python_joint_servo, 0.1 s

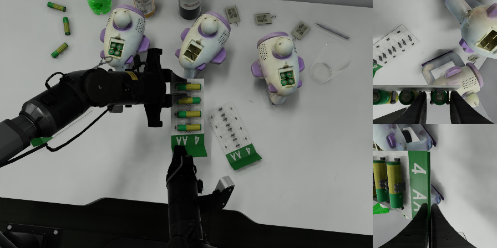R joints 83 108 -43 88 -56 65, 229 -3 130, 88 17 -45, -47 11 -87, 1. L joints -31 98 -66 -43 27 -87, 349 14 188, 35 -60 -72, 93 10 36, 21. Camera 101 -30 863, 25 3 -97, 12 -99 0
right.servo_j([1.455, 1.881, -0.755, 1.536, -0.980, 1.129])
right.gripper.move(0.001)
left.servo_j([-0.549, 1.707, -1.149, -0.752, 0.478, -1.513])
left.gripper.move(0.021)

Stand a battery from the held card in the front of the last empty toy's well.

right.gripper.move(0.000)
left.servo_j([-0.557, 1.714, -1.149, -0.752, 0.462, -1.522])
